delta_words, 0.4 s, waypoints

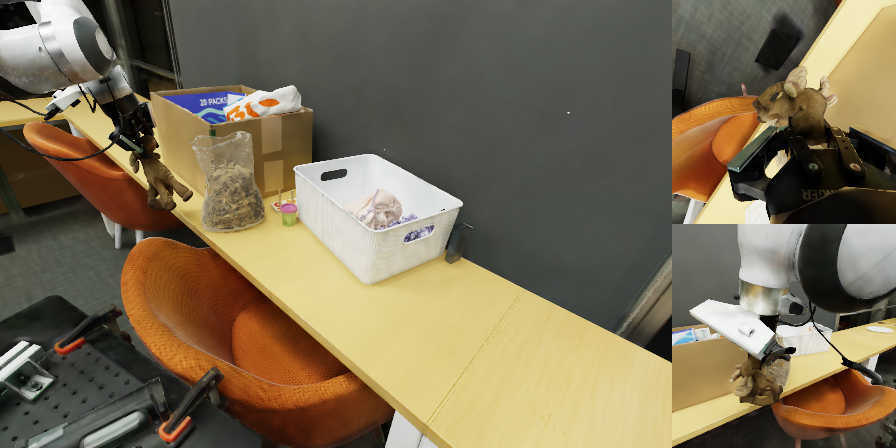R -443 320 808, 15 93 34, 10 -35 93, 39. Camera 537, 4 53 85, 100 -7 0

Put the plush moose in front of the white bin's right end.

R right 90 up 1 near 114 ccw 1 close 39
